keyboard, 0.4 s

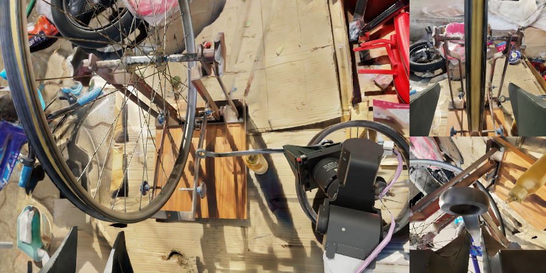R -15 694 119, -35 67 66, 2 71 -71, 12. L -318 459 -46, 7 -19 98, 100 0 -7, 84. Camera 958, -28 94 22, 96 28 0

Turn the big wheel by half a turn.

R> x12 L> a1 f45 s4 k1
